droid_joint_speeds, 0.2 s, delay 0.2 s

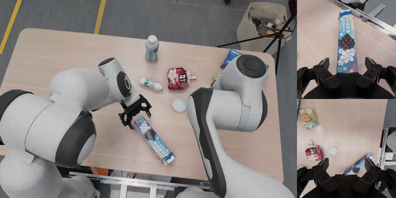R joints 1 -40 0 -153 1 113 46, 335 -241 315, 1 2 -100, -100 1 -1, 85. L joints -25 15 4 -140 -46 123 109, 323 11 73, -48 -44 -76, -68 73 0, 85. Camera 53 -30 1119, 34 2 -94, 9 -100 2

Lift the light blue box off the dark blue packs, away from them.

[0.00, 0.00, 0.00, 0.00, 0.00, 0.00, 0.00, 0.00, 0.00, 0.08, -0.04, 0.00, -0.06, 0.07, 0.05, 0.00]
